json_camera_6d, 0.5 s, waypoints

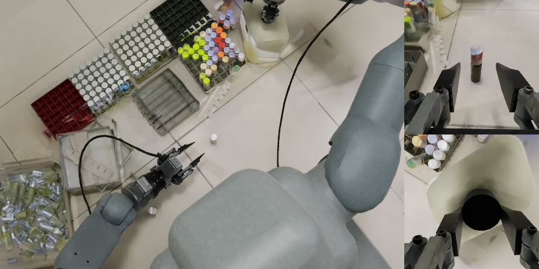R 181 -324 1508, 0 15 99, 26 -96 15, 39. L -15 43 1567, 70 -52 49, 65 75 -12, 39. Camera 1659, 0 -16 -99
{"right": {"position": [0.181, -0.324, 1.508], "rotation": [-0.967, -0.253, 0.040, 0.256, -0.955, 0.148], "gripper": 0.039}, "left": {"position": [-0.015, 0.043, 1.567], "rotation": [0.306, -0.399, -0.864, 0.647, 0.753, -0.119], "gripper": 0.039}}

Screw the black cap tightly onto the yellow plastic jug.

{"right": {"position": [0.181, -0.324, 1.507], "rotation": [-0.967, -0.253, 0.040, 0.256, -0.955, 0.148], "gripper": 0.060}, "left": {"position": [-0.015, 0.043, 1.567], "rotation": [0.305, -0.399, -0.864, 0.647, 0.753, -0.120], "gripper": 0.040}}
